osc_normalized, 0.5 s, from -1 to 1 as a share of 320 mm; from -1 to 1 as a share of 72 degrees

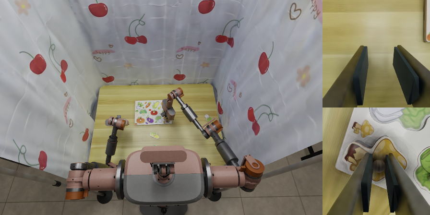R 521 -41 38, -3 6 -100, 90 43 0, 12. L 448 308 90, 34 0 -94, 0 -100 0, 25. Camera -122 6 1382, 48 0 -88, -2 -100 -1

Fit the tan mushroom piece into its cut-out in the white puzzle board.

[0.007, 0.000, -0.036, -0.017, 0.004, 0.004, 0.77, 0.000, 0.000, 0.000, 0.000, 0.000, 0.000, 0.33]
